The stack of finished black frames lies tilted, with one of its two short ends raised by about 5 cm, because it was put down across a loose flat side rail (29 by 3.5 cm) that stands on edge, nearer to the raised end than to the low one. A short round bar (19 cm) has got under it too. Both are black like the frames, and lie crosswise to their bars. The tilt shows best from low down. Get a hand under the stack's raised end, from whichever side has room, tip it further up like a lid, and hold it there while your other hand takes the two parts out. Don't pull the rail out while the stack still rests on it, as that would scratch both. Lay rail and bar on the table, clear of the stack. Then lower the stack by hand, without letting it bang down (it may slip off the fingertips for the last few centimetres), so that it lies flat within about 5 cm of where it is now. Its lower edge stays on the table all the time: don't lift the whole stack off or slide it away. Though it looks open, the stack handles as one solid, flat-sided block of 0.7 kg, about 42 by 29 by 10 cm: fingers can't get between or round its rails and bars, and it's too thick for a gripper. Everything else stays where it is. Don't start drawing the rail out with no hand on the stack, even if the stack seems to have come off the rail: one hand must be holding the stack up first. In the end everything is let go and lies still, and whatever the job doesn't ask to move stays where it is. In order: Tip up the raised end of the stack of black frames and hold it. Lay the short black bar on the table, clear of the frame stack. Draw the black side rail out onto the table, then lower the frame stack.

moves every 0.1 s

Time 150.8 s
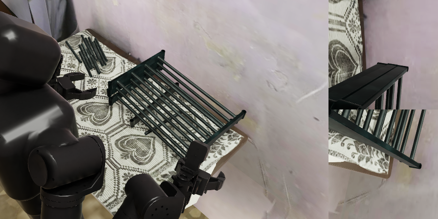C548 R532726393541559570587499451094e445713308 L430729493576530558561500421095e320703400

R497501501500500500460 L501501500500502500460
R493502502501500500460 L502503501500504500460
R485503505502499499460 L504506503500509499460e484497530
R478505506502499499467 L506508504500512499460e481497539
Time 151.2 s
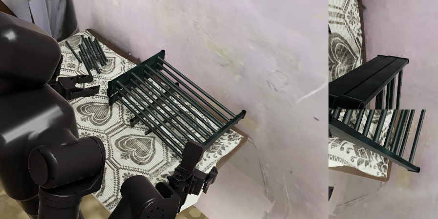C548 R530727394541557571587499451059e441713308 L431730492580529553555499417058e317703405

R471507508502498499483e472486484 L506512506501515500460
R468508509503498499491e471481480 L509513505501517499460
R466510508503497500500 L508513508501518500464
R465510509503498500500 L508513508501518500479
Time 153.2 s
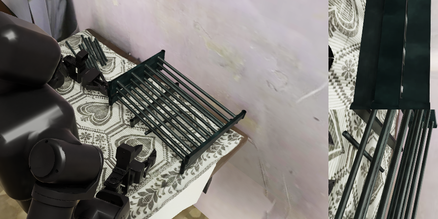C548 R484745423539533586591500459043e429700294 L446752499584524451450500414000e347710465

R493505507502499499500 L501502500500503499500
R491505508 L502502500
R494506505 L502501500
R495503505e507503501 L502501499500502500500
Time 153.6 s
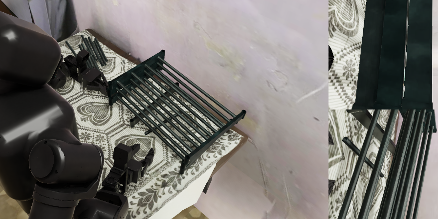C548 R481747425538531587591500460043e431701295 L447753499583523449448500415000e350710466

R497502504501500500500e509503500
R495503505
R495504504501499499500
R495503504
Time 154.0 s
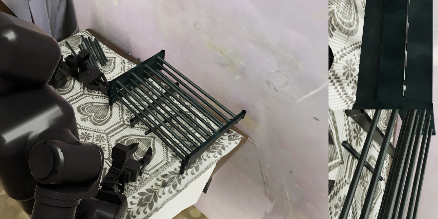C548 R480747427538530588592499461043e433702295 L447753499582523448447500415000e351710466

R498502502
hold
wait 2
L503500498
L506501496
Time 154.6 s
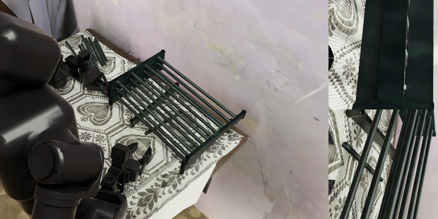C548 R480748427538529588592499461043e433702296 L447753498582523448447500416000e351711466

L513501492
L519501489
L524501485
L526501483
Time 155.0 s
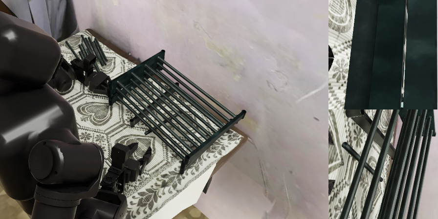C548 R480748427538529588592499461043e433702296 L455754493582523448447500415000e354712464

L526499483
L524498484
L519493488
L515489491
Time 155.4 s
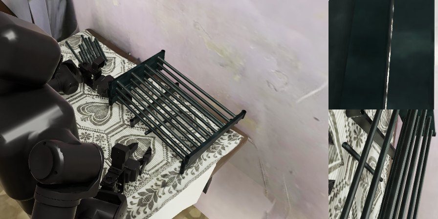C548 R480748427538529588592499461043e433703296 L464753488582523448447500416000e356713462

L509480494
L505473495
L504464497500500498500
L505459497
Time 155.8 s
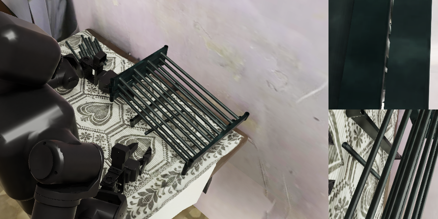C548 R480748427538529588592499461043e433703296 L466745486582523448446499416000e353713463

L506456496499500497500
L507454494499500497500
L508455493499500497500
L509455491499500496500
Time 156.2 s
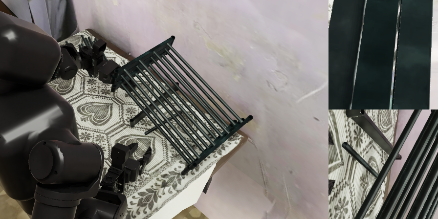C548 R480748427538529588592499461043e433703296 L469727482582520447446499416000e349711464

L511456489499500496500
L512456488499500497500
L512459489500500497500
L511463490500500497500
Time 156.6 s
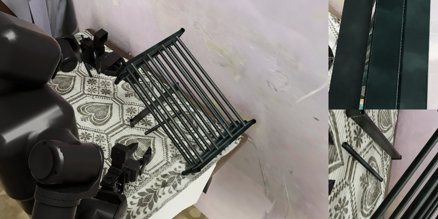C548 R480748427538529588592499461043e433703296 L474712478583517447446499416000e350711465

L508474493
L506481495500500497500
L503490498
L502494500
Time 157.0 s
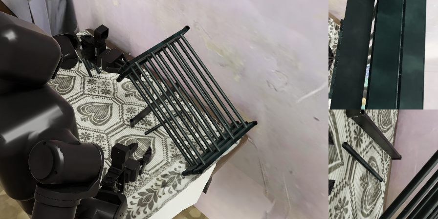C548 R480748427538529588592499461043e433703296 L476707476583515447446499416000e351710466

L501495501
L501496501
L500496501
L500496501
L500497500
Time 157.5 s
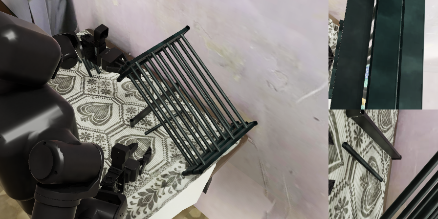C548 R480748427538529588592499461043e433703296 L476706476583515447446500416000e351710466

hold
hold
hold
hold
R501501503
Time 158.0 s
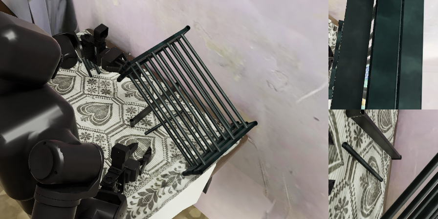C548 R480748427538529588592499461043e433703296 L476706476583514447446500416000e351710466

R502501507500501500500
R505501514501502500500
R507500520
R510501526501502500500e513518520
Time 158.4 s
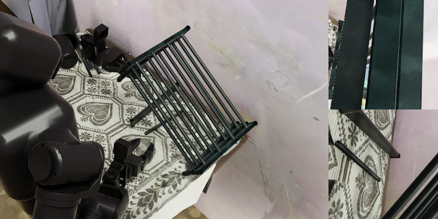C548 R481748432539529587591500459043e433706300 L476706476583514447446500416000e351710466

R511500529501503499500e515519523
R510501531501503499500
R510501531501503500500
R510501530502504500500e514516528
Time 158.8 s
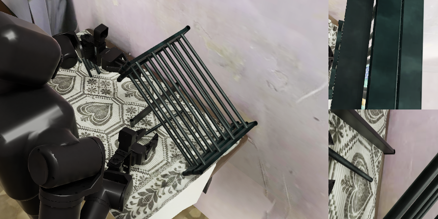C548 R487749445545527585588500453043e437714312 L476706476583514447446500416000e351710466

R511500530502504499500e519515527
R509501528501506499500
R510500525500509500500
R508501522500513501500e502510532
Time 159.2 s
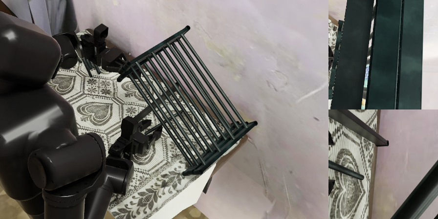C548 R491749456555526579582500443043e439719324 L476706476583514447446500416000e351710466

R509501518500515500500e506508531
R503501513500508500500
R501504509501507500500
R505507505500510500500e504503518
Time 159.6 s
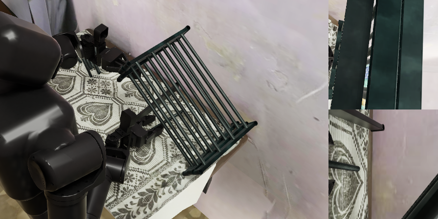C548 R494750460567526569572500430043e440722333 L476706476583514447446500416000e351710466

R502508506500509501500e510503517
R502505506500505500500
R501507503500504500500
R501507501500504500500e512501508
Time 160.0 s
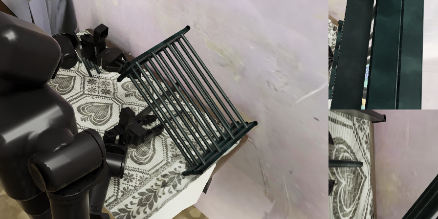C548 R495753461573526563565500424043e442722339 L476706476583514447446500416000e351710466

R500506501500504500500e518501506
R501505502
R499505502
R500505500
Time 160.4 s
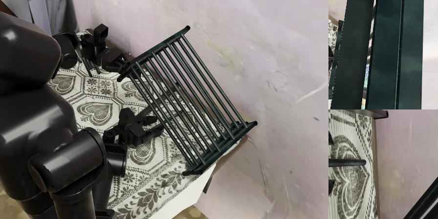C548 R495755461575526561563500422043e446723340 L476706476583514447446500416000e351710466

Re509500501
Re509500501
hold
hold
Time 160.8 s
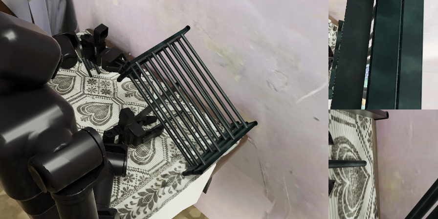C548 R495755462575526561563500422043e448723340 L476706476583514447446500416000e351710466

hold
hold
R500500499500501500460
R500500499500501500460
R500500500500500500467
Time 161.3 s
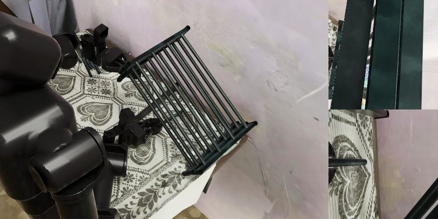C548 R495755461575526560563500422013e448723340 L476706476583514447446500416000e351710466

R499500500500500500486
R499500500500500500488
R499500500500500500488
R500500500500500500488
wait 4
R498497499500498500490
R496495497500496500490
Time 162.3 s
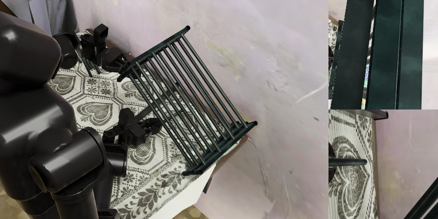C548 R494754461574526562564500423012e449723339 L476706476583514447446500416000e351710466

R493492492500491500490e524497478
R490491488500488500490e531494470
R490489483500485499490
R488490479500482500490
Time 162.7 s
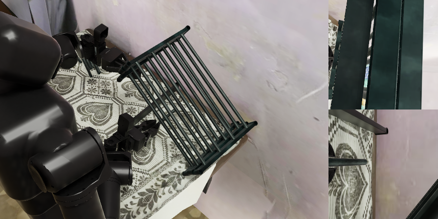C548 R490751456561526575577500436013e459719326 L476706476583514447446500416000e351710466

R490496472500482500490
R491497471500482500490
R492498470500482500490
R493497470500483499490
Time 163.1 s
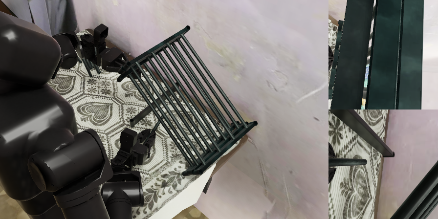C548 R486750446542526587590500457013e470711311 L476706476583514447446500416000e351710466

R495498470500483499490
R495499471500482500490
R499499472499482500490e521469477
R500500472499483499490e518470481
